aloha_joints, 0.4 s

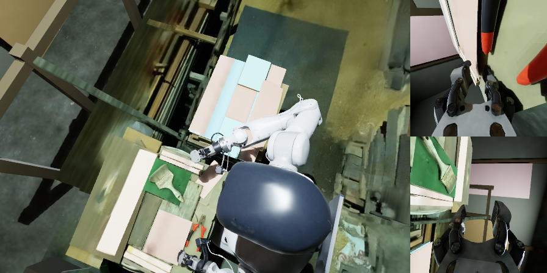R joints -116 -34 78 -125 -147 7 -6, 332 -132 206, 70 70 -17, 13 12 99, 60. L joints 64 -26 18 -108 134 45 -66, 225 322 27, 86 3 -50, -50 -2 -87, 23. Camera 214 18 1296, 9 -25 -96, -93 -36 0
[1.109, -0.454, 0.317, -1.883, 2.347, 0.780, -1.159, 0.19, -2.031, -0.588, 1.359, -2.183, -2.559, 0.127, -0.107, 0.50]

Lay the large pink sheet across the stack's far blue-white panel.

[1.101, -0.452, 0.312, -1.877, 2.328, 0.777, -1.138, 0.21, -2.031, -0.588, 1.359, -2.183, -2.559, 0.127, -0.107, 0.50]
